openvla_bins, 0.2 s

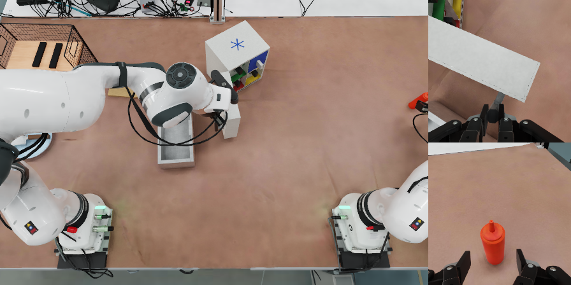R 901 -163 1084, 16 -45 88, 98 18 -8, 64. L 7 -96 927, 25 17 95, 57 77 -29, 17. Camera 1044, 0 -34 -94

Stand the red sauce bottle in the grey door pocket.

129 126 132 128 128 128 183 128 128 128 128 128 128 0
